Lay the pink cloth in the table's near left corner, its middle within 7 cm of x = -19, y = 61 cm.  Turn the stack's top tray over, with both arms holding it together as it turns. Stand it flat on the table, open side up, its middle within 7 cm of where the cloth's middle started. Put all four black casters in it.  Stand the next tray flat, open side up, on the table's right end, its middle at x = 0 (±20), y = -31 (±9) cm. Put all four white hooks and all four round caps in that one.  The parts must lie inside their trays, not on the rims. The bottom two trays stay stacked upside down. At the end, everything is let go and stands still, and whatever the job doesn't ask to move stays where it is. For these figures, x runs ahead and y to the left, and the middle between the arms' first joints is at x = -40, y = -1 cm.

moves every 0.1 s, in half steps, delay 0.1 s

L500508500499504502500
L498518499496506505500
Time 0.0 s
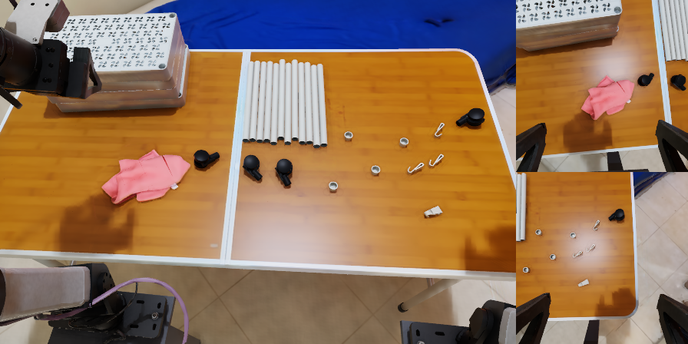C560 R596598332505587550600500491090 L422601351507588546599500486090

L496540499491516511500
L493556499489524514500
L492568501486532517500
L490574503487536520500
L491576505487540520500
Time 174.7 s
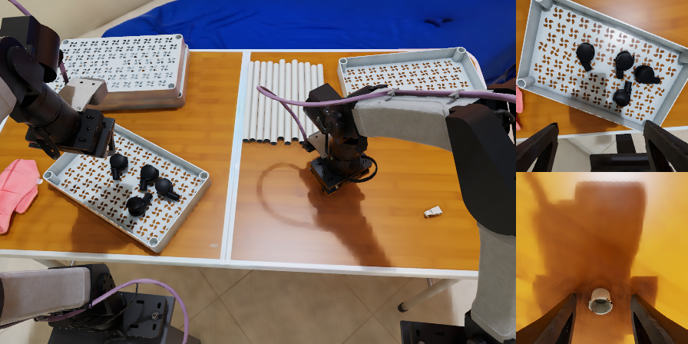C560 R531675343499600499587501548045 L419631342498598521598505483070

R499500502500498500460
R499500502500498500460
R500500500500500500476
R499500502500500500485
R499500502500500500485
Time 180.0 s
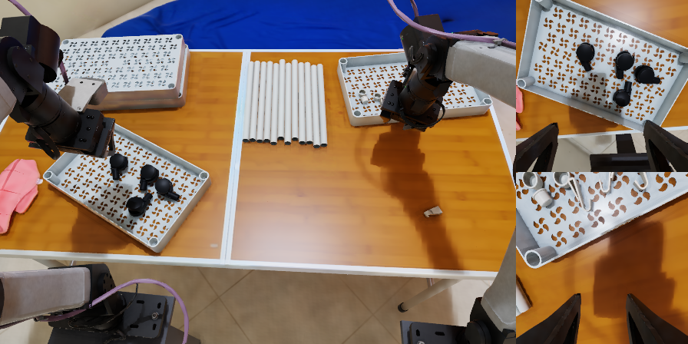C560 R565660371496598521590512459038 L419631342498598521598505483070

R531470423491556508500
R531472420489556507500
R531472420491554505500
R531474417489554504500
R529476416489554504500
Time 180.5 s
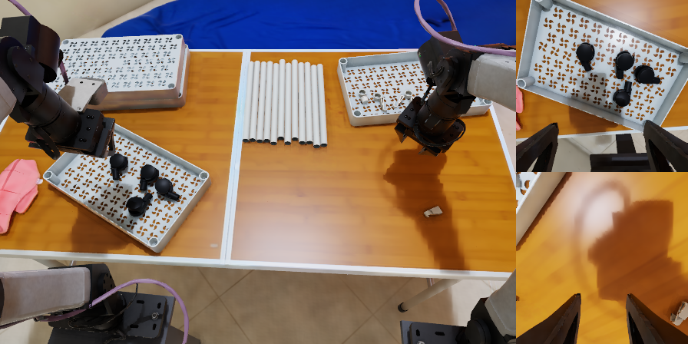C560 R571659354498599511570510430038 L419631342498598521598505483070

R529480416489554504500
R529482416489554504500
R526496419490546503505
R524508425493540502505
R519526431496530502500
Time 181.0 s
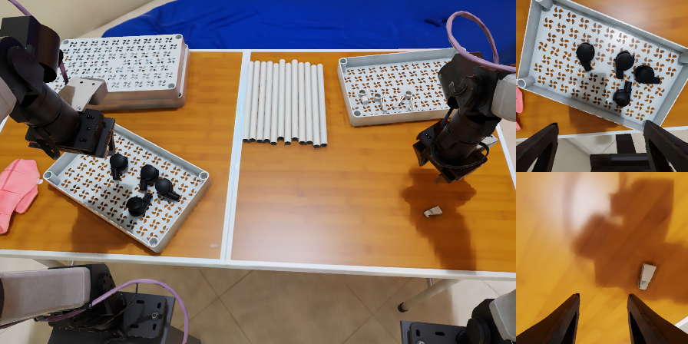C560 R576659339498600503549503413041 L419631342498598521598505483070

R518534443499524502500
R512520472504516501500
R509518489507512501500
R506518499510510500500
R508524493507510501500
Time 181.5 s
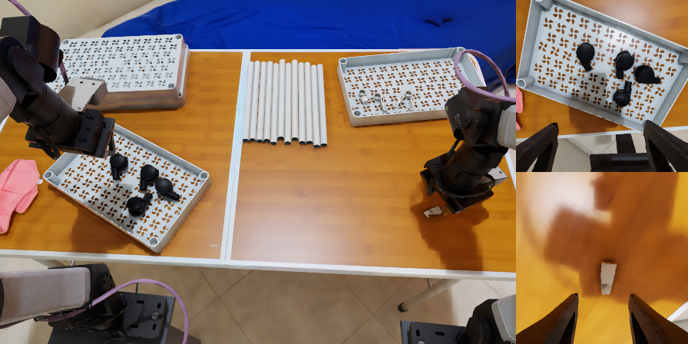C560 R578667328498600497539498408042 L419631342498598521598505483070

R506522492506510502500
R507516498506508502500
R503514502506506502500
R502514504504506501500
R500514503
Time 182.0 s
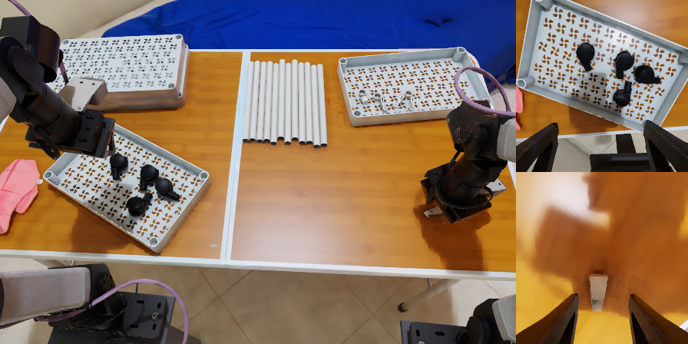C560 R579672326497600498537499407042 L419631342498598521598505483070

R502514501
R499510504504502498500
R500508510507500498500
R498504509507500498500
R501502506
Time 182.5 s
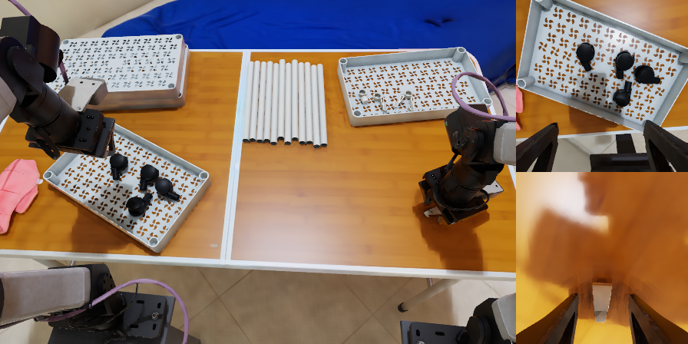C560 R579675327497600500536501407042 L419631342498598521598505483070

hold
hold
hold
hold
hold
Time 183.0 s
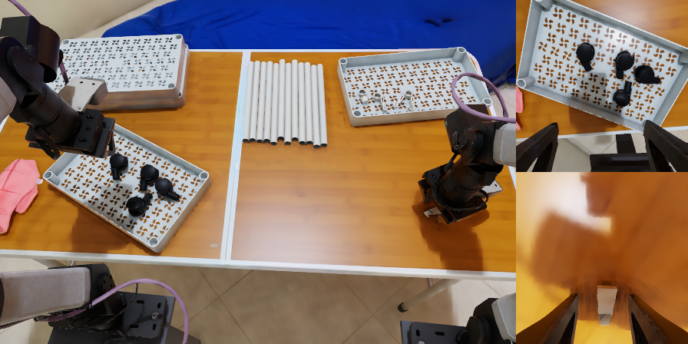C560 R579675327498600501536502407042 L419631342498598521598505483070

hold
hold
hold
hold
hold
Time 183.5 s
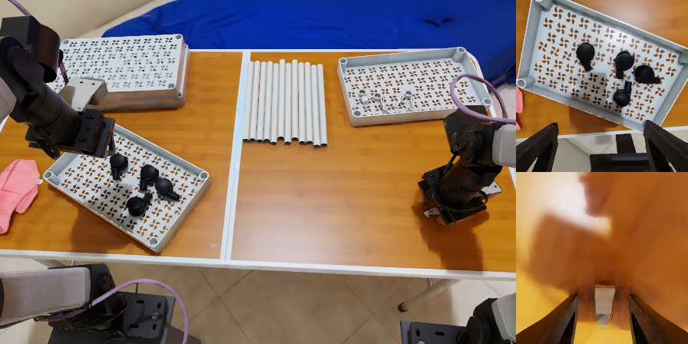C560 R579675327498600501536502407042 L419631342498598521598505483070

R502498501500500500460
R502498501500500500460
R500498500500500500480
R500498500500500500488
R500498500500500500488
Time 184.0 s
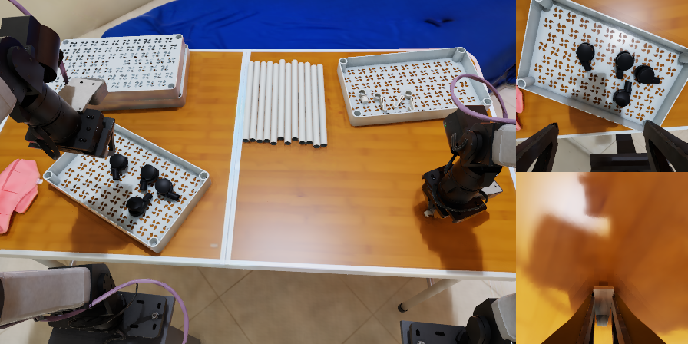C560 R579675327498600501536502407013 L419631342498598521598505483070

R500498500500500500488
R500480503
R499462504
R498428524503490500490
R495400547506484499490
R492398571506472499490
R490412577504462498490
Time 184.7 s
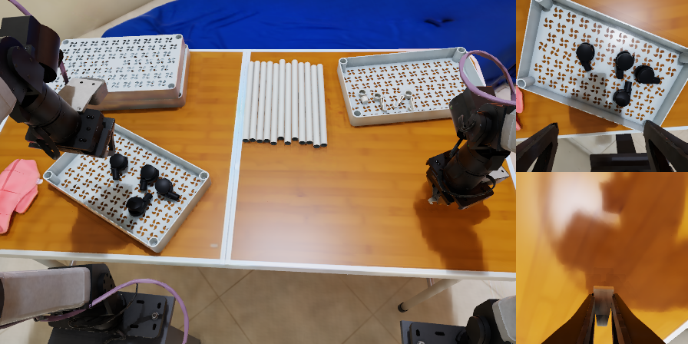C560 R579662335498600506540506409013 L419631342498598521598505483070

R489448571500454497490
R490484567495448496490
R490506564494446495490
R491510572499444494490
R489504584505444494490
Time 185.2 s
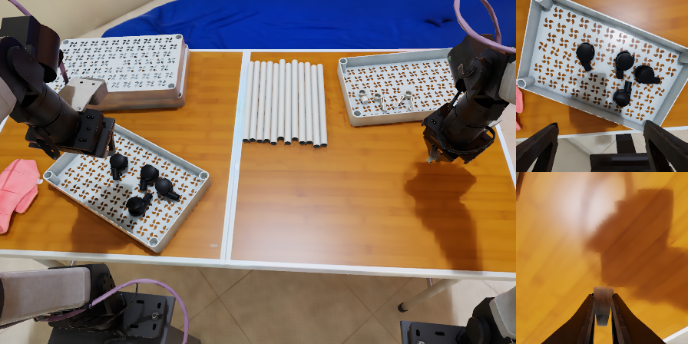C560 R577655350498600509564508423013 L419631342498598521598505483070

R490502589508442493490
R489502591508442493490
R490506589508442493490
R490508589506442492490
R489508588506442492490
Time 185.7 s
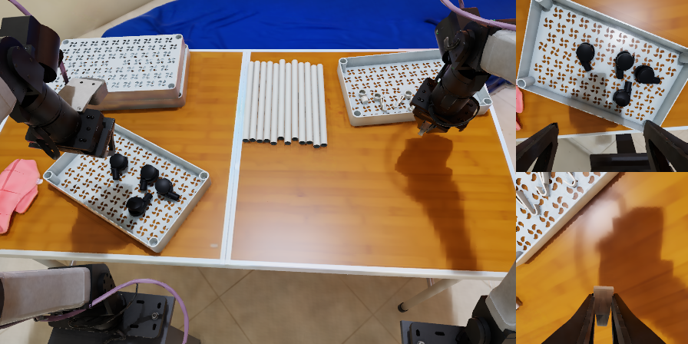C560 R576654366499599514583509445013 L419631342498598521598505483070

R487508590507442491490
R487508587507442491490
R489510588506442489490
R489512588506442489490
R489518584506444489490
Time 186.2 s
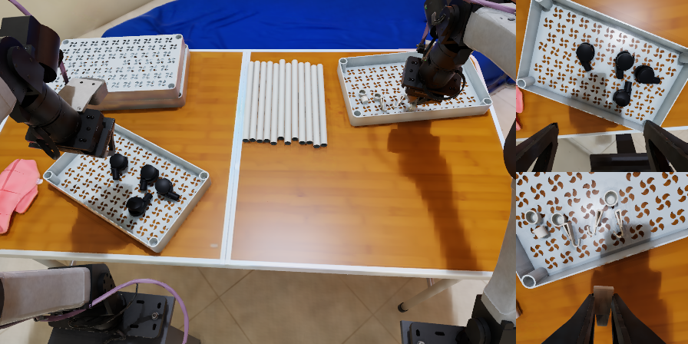C560 R574653386499598521597506478013 L419631342498598521598505483070

R489524575504448488490
R488546554502458491490
R490566538499468494490
R491588521497480498490
R494596521500486500490
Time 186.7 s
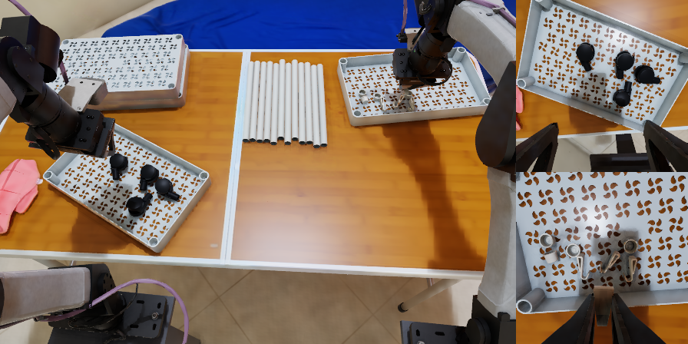C560 R573658395499597523600501499013 L419631342498598521598505483070

R495590519502492501490
R493578518502494501490
R494552521503494502518
R495532519504494501518
R496506512503494502515
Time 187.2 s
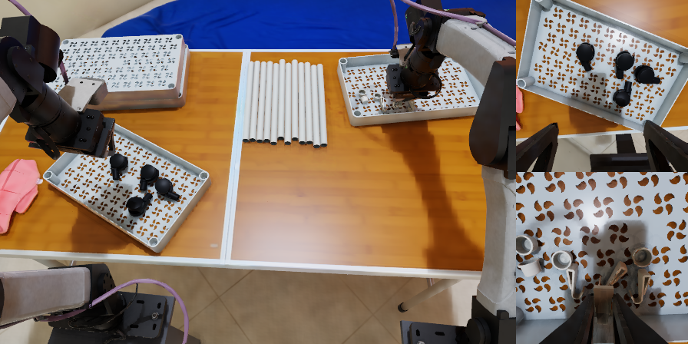C560 R573668396499598522600500502022 L419631342498598521598505483070

R495488506
R495448496503496502500
R493406489
R492374465514500501509
R490350446526502500509
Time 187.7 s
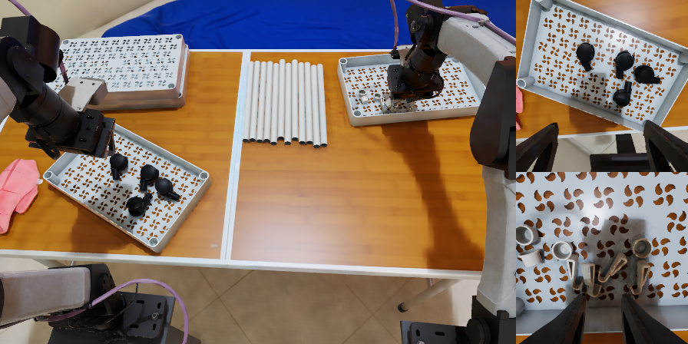C560 R573663393500598520600500502034 L419631342498598521598505483070

R485354419531504499512
R484370418534508499508
R486392422536510500512
R487404423536510500508
R490404423537512502512
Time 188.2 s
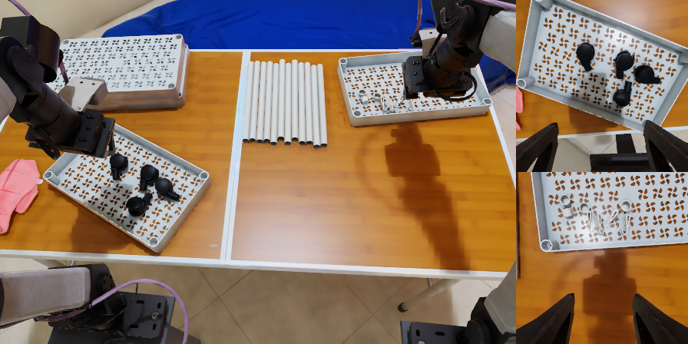C560 R571639373502594533600498500050 L419631342498598521598505483070

R489396424539512503508
R490396426537512504512
R490400426536512506508
R493424441528512507507
R495446452519510505500
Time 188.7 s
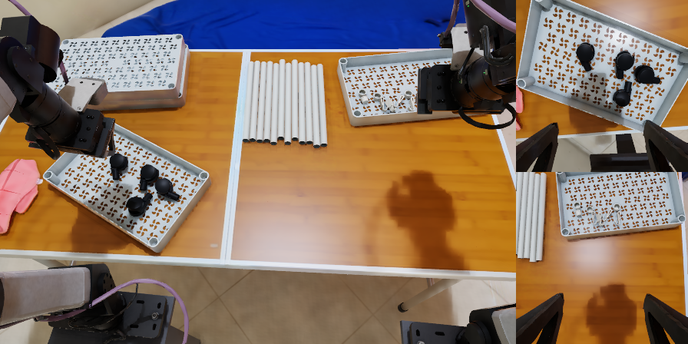C560 R569617352504584555600500493068 L419631342498598521598505483070

R499476479510508503500
R499498494
R499504504
R497502507
R495500509
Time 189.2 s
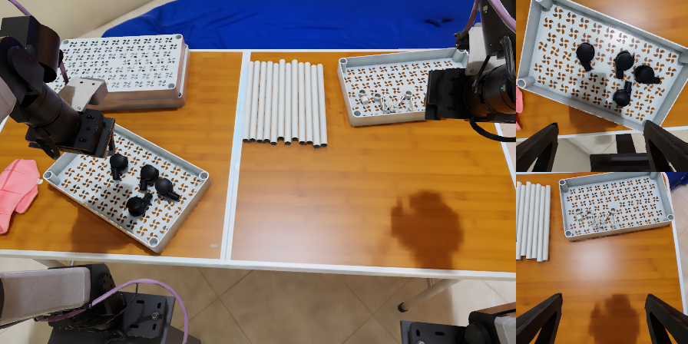C560 R569614348505582557600500490070 L419631342498598521598505483070

R495500509
R497500510
R497498510
R497496510
R498498509
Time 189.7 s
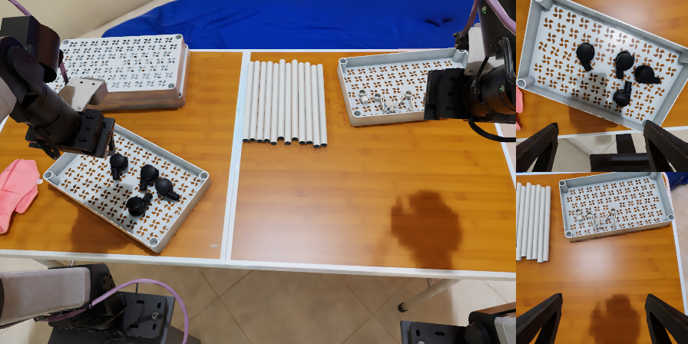C560 R569614349505581558599501490070 L419631342498598521598505483070

R498500506
hold
hold
hold
hold
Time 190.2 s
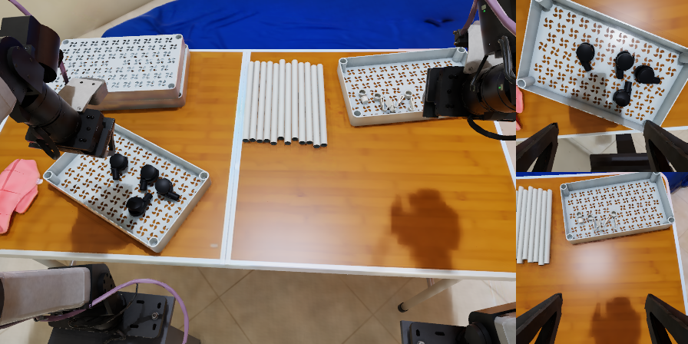C560 R569614349505581558599501490070 L419631342498598521598505483070

hold
hold
hold
hold
hold
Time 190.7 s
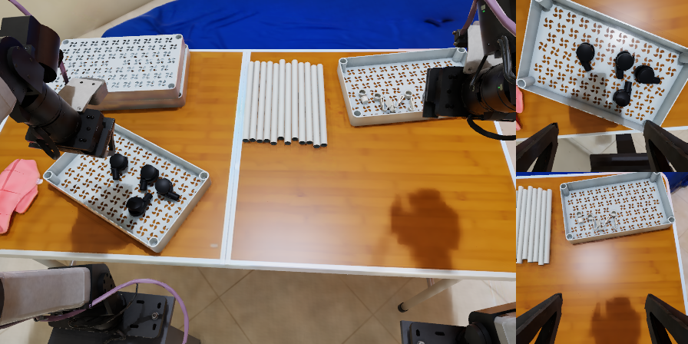C560 R569614349505581558599501490070 L419631342498598521598505483070

hold
hold
hold
hold
hold
